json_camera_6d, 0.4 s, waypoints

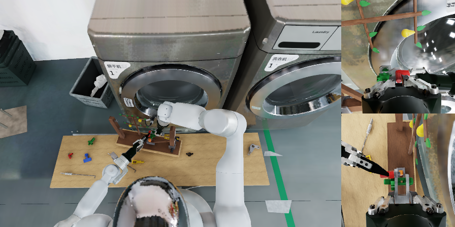R -83 122 1235, -24 44 87, 22 -85 49, 30. L -132 129 1200, 64 -66 40, 8 -47 -88, 12. Camera 1491, -2 -47 -88
{"right": {"position": [-0.083, 0.122, 1.235], "rotation": [-0.948, -0.302, -0.104, 0.216, -0.846, 0.487], "gripper": 0.030}, "left": {"position": [-0.132, 0.129, 1.200], "rotation": [-0.767, -0.592, 0.246, 0.076, -0.465, -0.882], "gripper": 0.012}}

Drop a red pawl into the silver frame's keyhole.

{"right": {"position": [-0.082, 0.121, 1.236], "rotation": [-0.949, -0.297, -0.102, 0.213, -0.848, 0.484], "gripper": 0.000}, "left": {"position": [-0.130, 0.124, 1.202], "rotation": [-0.762, -0.596, 0.251, 0.067, -0.459, -0.886], "gripper": 0.000}}
